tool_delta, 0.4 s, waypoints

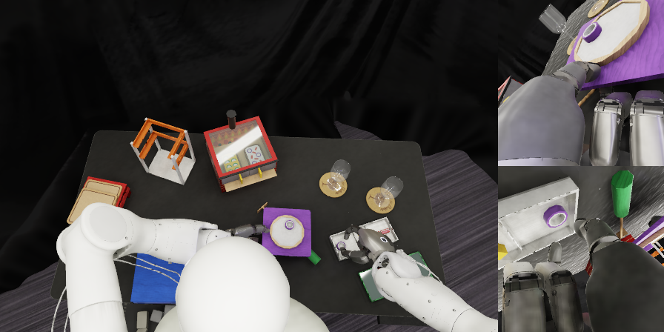R 287 1124 309, -48 86 14, -44 -10 -89, 29, tips -49 -79 199, -46 -114 197, -28 -76 99, -8 -78 93, 10 -84 81. L 49 1088 342, 97 7 21, -6 100 -6, 4, tips -37 93 193, -37 104 193, -19 77 101, 2 79 94, 20 86 84. Camera 1165, -1 89 46, 100 1 0

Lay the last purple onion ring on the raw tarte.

R513498524499498497502t500500500i500501500 L500500500500500500496t500499500i500501500
